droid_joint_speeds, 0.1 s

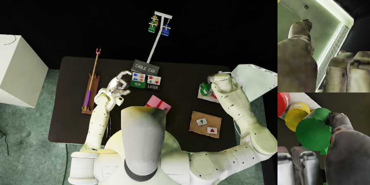R joints 69 -67 17 88 -104 43 -14, 467 -395 146, -21 -5 -98, -94 27 19, 55, tips -38 -64 203, -36 -130 203, -16 -76 100, 4 -80 92, 22 -87 79. L joints 12 -14 80 97 -78 27 33, 396 71 362, -23 -84 49, 96 -10 27, 74, tips -45 64 199, -44 151 197, -12 79 98, 5 80 91, 25 86 80. Camera 5 4 1310, 34 2 -94, 4 -100 -1

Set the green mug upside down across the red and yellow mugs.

[0.37, 0.01, -0.64, 0.01, -0.53, -0.06, -0.43, 0.86, 0.000, 0.000, 0.000, 0.000, 0.000, 0.000, 0.000, 0.000, 0.000, 0.000, 0.000, 0.000, 0.000, 0.000, 0.000, 0.00, 0.00, 0.00, 0.00, 0.00, 0.00, 0.00, 0.20, 0.000, 0.000, 0.000, 0.000, 0.000, 0.000, 0.000, 0.000, 0.000, 0.000, 0.000, 0.000, 0.000, 0.000, 0.000]
